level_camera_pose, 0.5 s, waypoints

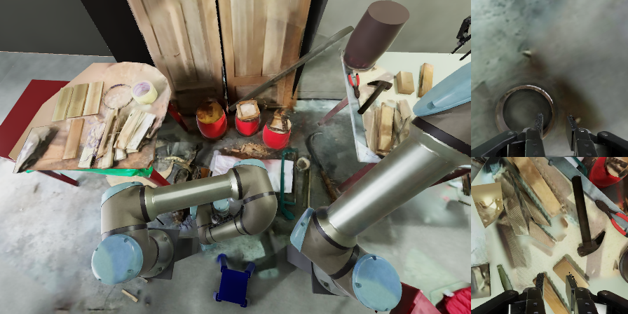R 741 470 566, 9 99 6, -56 0 83, 28. L -118 1235 123, -5 100 -7, -81 0 59, 30. Camera 1292, -3 92 39, 100 4 0
R685617391509599506444500583028 L471809281495600493419500559030

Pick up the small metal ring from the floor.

L470819280500600500419500559030
